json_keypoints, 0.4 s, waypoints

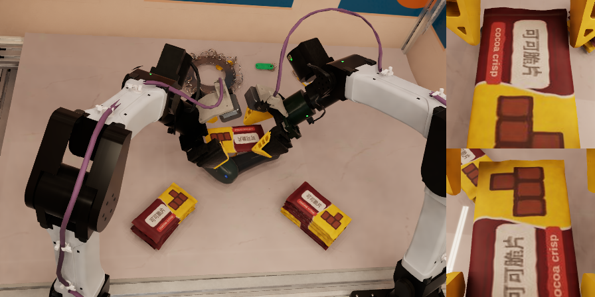R 328 -24 149, -10 72 -68, 99 11 -3, 66. L 321 50 149, 7 -74 -67, -99 -12 3, 92. Camera -239 205 887, 58 -18 -80, -10 -98 14
{"right": {"points": [339.6, -111.0, 230.6, 285.1, -28.6, 150.0, 370.2, -19.4, 147.4]}, "left": {"points": [312.3, 138.9, 229.5, 264.7, 43.7, 150.6, 376.3, 57.2, 147.1]}}

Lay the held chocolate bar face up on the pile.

{"right": {"points": [192.4, -184.6, 222.3, 194.9, -93.9, 140.7, 237.8, -107.2, 139.6]}, "left": {"points": [174.1, 221.4, 202.7, 176.1, 116.3, 121.9, 269.0, 180.7, 119.4]}}
